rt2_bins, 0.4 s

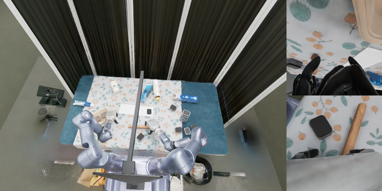R 312 -52 50, -18 54 -82, 92 38 5, 63, tips -15 83 131, -25 135 142, -30 80 93, -38 85 71, -52 85 59. L 376 207 53, 11 -61 -79, 96 27 -8, 54, tips 24 86 125, 42 131 138, 34 78 80, 43 82 63, 56 84 49. Camera -140 -34 1329, 52 3 -86, 7 -100 1

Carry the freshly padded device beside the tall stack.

0 110 145 128 95 113 175 78 128 128 128 128 128 128 128 128 128 128 128 128 128 128 128 143 170 135 155 132 150 103 128 128 128 128 128 128 128 128 128 128 128 128 128 128 128
